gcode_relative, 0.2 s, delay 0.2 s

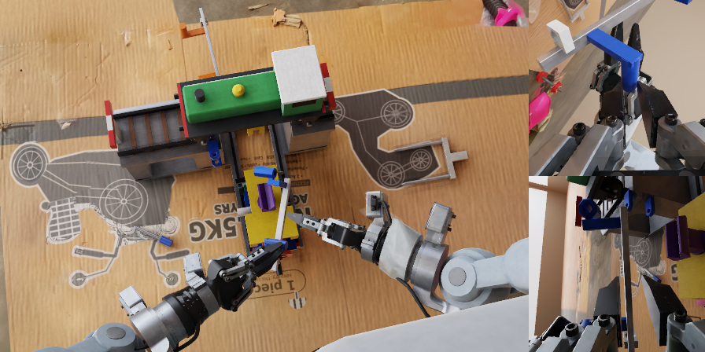R 301 -31 217, 57 75 -35, 2 -44 -90, 20. L 250 13 252, 37 -90 -23, 60 5 79, 13. Camera 110 65 1206, 26 -6 -96, -22 -98 0

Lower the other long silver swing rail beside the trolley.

T1 G91 G1 X1.7 Y3.0 Z-1.6 A0.0 B0.0 C0.0 S19.3
T2 G91 G1 X0.0 Y0.0 Z0.0 A0.0 B0.0 C0.0 S0.0
